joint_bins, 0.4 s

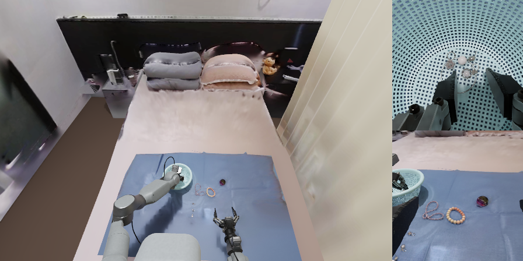R joints -101 77 34 127 14 -10 -4, 427 -209 241, 96 14 -24, 14 -99 -2, 100. L joints -3 -76 63 -45 -102 28 -27, 730 89 34, 50 -7 -86, -14 -99 0, 30. Camera -44 -68 1395, 68 3 -73, 4 -100 0

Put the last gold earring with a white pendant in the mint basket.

128 128 128 128 128 128 128 255 107 165 136 59 112 136 112 77
